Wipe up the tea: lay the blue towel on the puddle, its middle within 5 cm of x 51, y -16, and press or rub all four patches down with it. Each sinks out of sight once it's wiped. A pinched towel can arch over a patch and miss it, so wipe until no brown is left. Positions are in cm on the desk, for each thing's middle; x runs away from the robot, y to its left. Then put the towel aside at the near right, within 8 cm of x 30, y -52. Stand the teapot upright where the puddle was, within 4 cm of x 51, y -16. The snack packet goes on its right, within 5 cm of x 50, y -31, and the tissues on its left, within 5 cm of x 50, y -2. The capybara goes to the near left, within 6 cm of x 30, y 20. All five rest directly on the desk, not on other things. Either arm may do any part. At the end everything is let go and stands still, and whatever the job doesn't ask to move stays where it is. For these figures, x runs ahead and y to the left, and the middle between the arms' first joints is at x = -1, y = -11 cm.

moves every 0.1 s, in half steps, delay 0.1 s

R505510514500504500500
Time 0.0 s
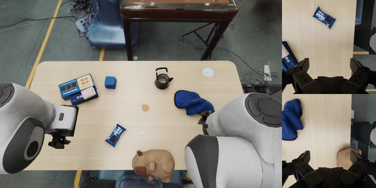C567 R556649268502600500498500400085e552566150 L429651272500600499500499400085e428565155

R513522527500506500500
R525544555500512500500
R533556574500516500500
R540568592500520500500
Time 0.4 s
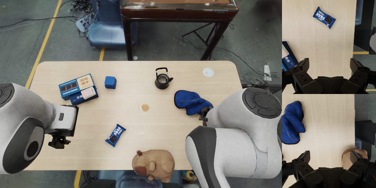C567 R559655275502600500491500400085e552563159 L429651272500600499500499400085e428565155

R544572598500522502500
R545574600500522502500
R543574600500522502500
R541572600500522500500
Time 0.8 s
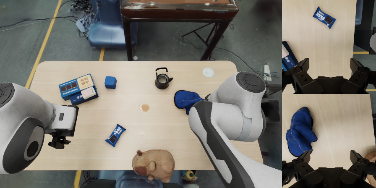C567 R568670294501600500475500403085e554558187 L429651272500600499500499400085e428565155

R541572600500520500500
R542568594500520500500
R538564588500520502500
R529550571500516502500
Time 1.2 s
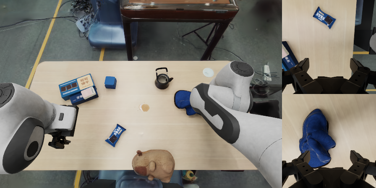C567 R577686314500600500460500408085e558563213 L429651272500600499500499400085e428565155

R523542561500512500500
R516528543500508500500
R513522533500506500500
R507510516
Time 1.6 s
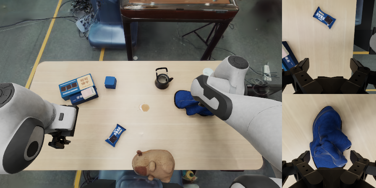C567 R582694325500600500453500412085e561569226 L429651272500600499500499400085e428565155

R502504506
hold
hold
R510510492
R523520485
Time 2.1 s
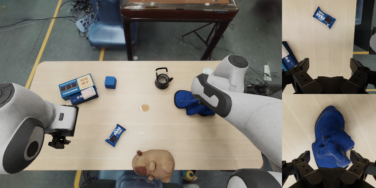C567 R583695326500600500452500412085e562570228 L429651272500600499500499400085e428565155

R541540474
R549554472502502500500
R533568481
R514572493
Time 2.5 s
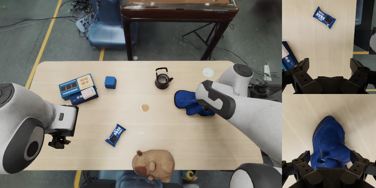C567 R591703321500600500451500413085e564572230 L429651272500600499500499400085e428565155

R498572502
R500568504
R502550504
R500536504
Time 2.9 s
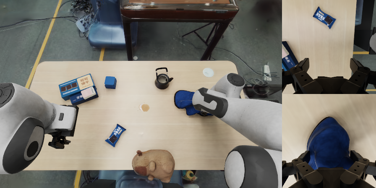C567 R591717320500600500451500413085e566577237 L429651272500600499500499400085e428565155

R498518502500500502460
R498510502500500502460
R498510500500500502460
R498512498498500500460
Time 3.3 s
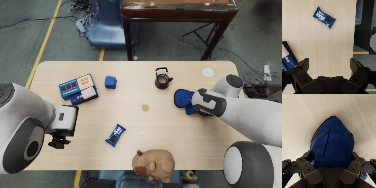C567 R592719321500600501451501413069e566579238 L429651272500600499500499400085e428565155

R496512498498498500460
R496510496498498500460
R498510496498500500460
R498510496498500500460
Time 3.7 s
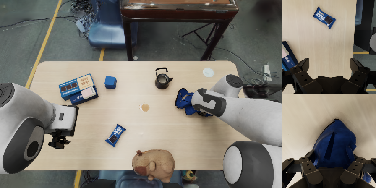C567 R592720321500600501451501413061e566579239 L429651272500600499500499400085e428565155

R498510496
R498510496
R498510496
R498510496
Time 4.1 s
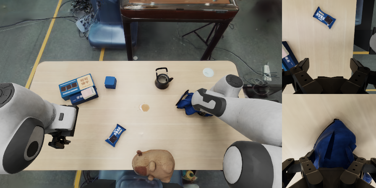C567 R592720321500600501451501413061e566579239 L429651272500600499500499400085e428565155

R498510496
R494492496
R492474496
R474440495498500496490
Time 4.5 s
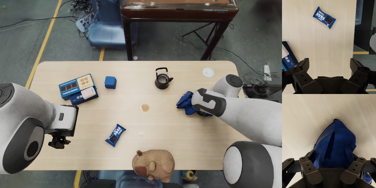C567 R591719321500600500451500413061e566578237 L429651272500600499500499400085e428565155

R460416494498500494490
R416434492498500494490
R388466491498500494490
R372498492498500492490
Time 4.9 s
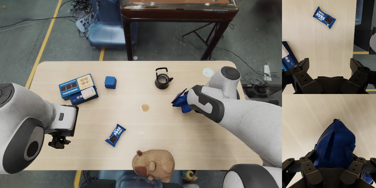C567 R579705320503600500451501413060e560571229 L429651272500600499500499400085e428565155

R372502494498500492490
R380498494500500494490
R382500493498502494490
R398516493
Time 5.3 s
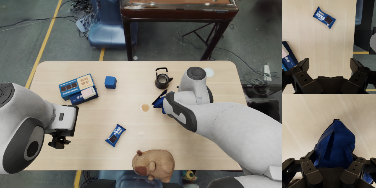C567 R551705319507600499452503413059e551570228 L429651272500600499500499400085e428565155

R412530496498500494490
R448552502500500496460
R466562504502500498460
R486552503502500500460
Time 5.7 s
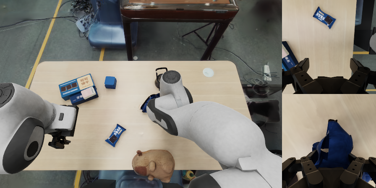C567 R535712318510599498451504413052e545573232 L429651272500600499500499400085e428565155

R492546500498500500460
R494526500
R496512500
R496506498
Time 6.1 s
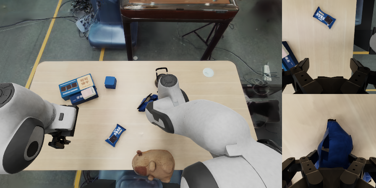C567 R534718318510599498451504413051e544576236 L429651272500600499500499400085e428565155

R498506498
R498506498
R498506498
R498506498
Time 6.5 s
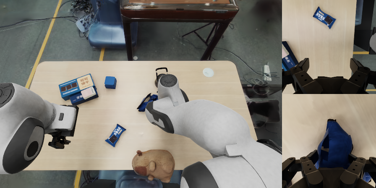C567 R534718318510599498451503413051e544576236 L429651272500600499500499400085e428565155

R498504498
R498504498
R498504498
R480506503
R462506504
R429508511
R413508512
R403510516
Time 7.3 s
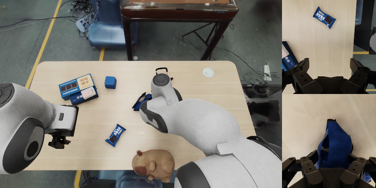C567 R524719319510600499452504413050e540578237 L429651272500600499500499400085e428565155

R405510516
R421510514
R433510511
R458510494500500500460
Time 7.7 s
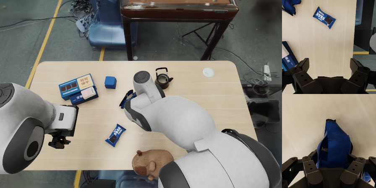C567 R505719323510599499452504413047e534582240 L429651272500600499500499400085e428565155

R473512483500500500460
R507512474498500500460
R533510472
R569510471
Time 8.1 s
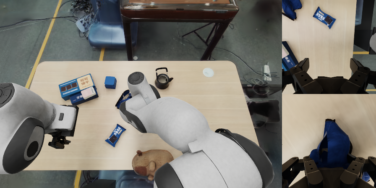C567 R501719321510600499451504413045e533582239 L429651272500600499500499400085e428565155

R593512474
R589512480
R571512481
R537512474
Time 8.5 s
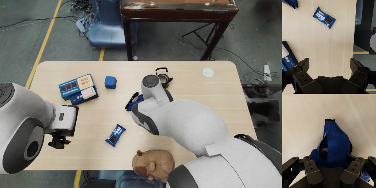C567 R517719318509600499451504413044e538578237 L429651272500600499500499400085e428565155

R520510467
R487510473
R461510484
R428510499
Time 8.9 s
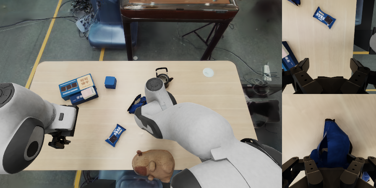C567 R518719314510600499451504413044e538577235 L429651272500600499500499400085e428565155

R412512508
R426512509
R444512503
R473512487
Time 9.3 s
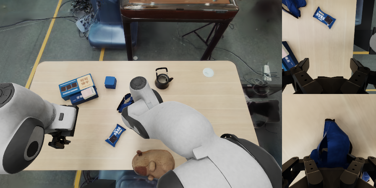C567 R502719315510599499452504413044e533579236 L429651272500600499500499400085e428565155

R487512473
R525512473
R555512475
R581512482
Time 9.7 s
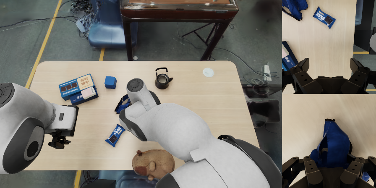C567 R502719313510600499451504413044e533578235 L429651272500600499500499400085e428565155

R585512486
R565512489
R549510488
R526510491
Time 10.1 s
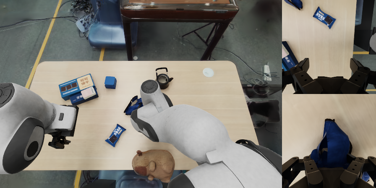C567 R515719312509600499451504413044e537576234 L429651272500600499500499400085e428565155

R516510493
R508510494
R508510494
R508510494
R508510494
R506510494
R506510494
R510492492
R512472491
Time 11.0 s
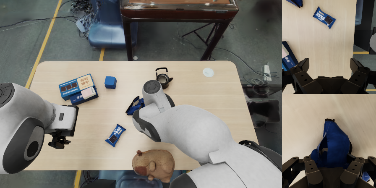C567 R517719311510600499451503413044e538575233 L429651272500600499500499400085e428565155

R531438481500500500490
R541412476502500502490
R578430458502500504460
R603462441500500506460
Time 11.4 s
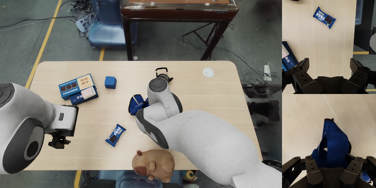C567 R523707307509600499451504413041e543568224 L429651272500600499500499400085e428565155

R621494433500500506460
R615496437
R609496439502498504490
R611496439
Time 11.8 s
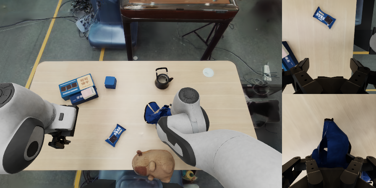C567 R547704294506600498451501413041e551562211 L429651272500600499500499400085e428565155

R617496437504500504490
R615496437
R613496437502498504490
R615498439502498504490
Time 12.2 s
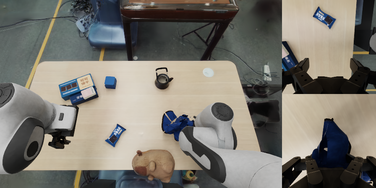C567 R571704281504600499451501413040e557559202 L429651272500600499500499400085e428565155

R617496439
R613496437502500504490
R599508444
R588520454502498504490
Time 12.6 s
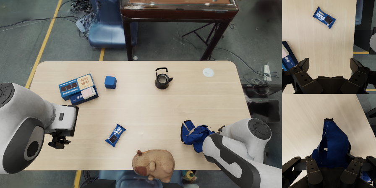C567 R595705267501600499451500413040e562559196 L429651272500600499500499400085e428565155

R559544471
R541558482
R518552495
R510538500
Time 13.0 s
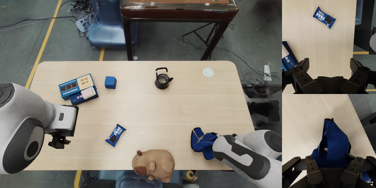C567 R607714261500600499451499413040e566561204 L429651272500600499500499400085e428565155

R504514504
R504504502
R502496502
R502496502
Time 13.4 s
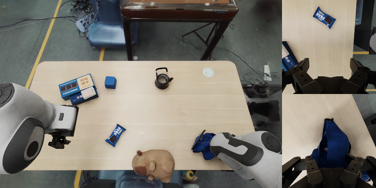C567 R607717261500600500451499413040e566563211 L429651272500600499500499400085e428565155

hold
hold
hold
hold
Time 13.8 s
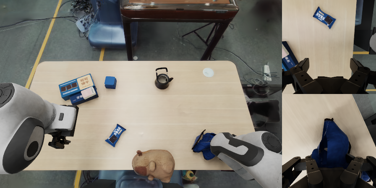C567 R607717261500600500451500413040e566563210 L429651272500600499500499400085e428565155

hold
R500500500500500500540 L510516500500492500500
R500500500500500500540 L518532503500484500500
R500500500500500500540 L538566506500470500500
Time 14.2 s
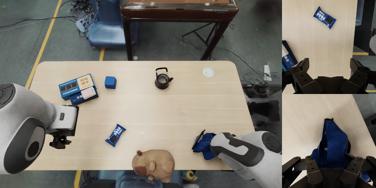C567 R607717261500600500451500413044e566563210 L430653272500600499504499400085e428565155

R500500500500500500538 L548588508500458500500
R500482500500500500530 L560606511502450502500
R498466500500500500521 L562612511502446502500
R500432500500502500513 L566614511502446500500
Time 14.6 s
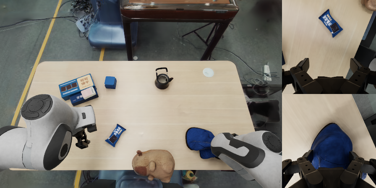C567 R608715261500600500452500412076e566562207 L440671273500600499536499407085e431562164

R498414498 L564616511502446500500
R500404510 L559608513502448500500
R499404522 L558600511500452502500
R498428536 L546580510500460500500
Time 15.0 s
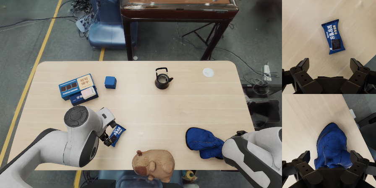C567 R608697263500600501451500413085e564558187 L453694274500600500570500428085e435558184

R498448542 L538566510502468500500
R498470536 L524546507502476500500
R497476530 L520536503500482502500
R497490514 L510516504500492502500
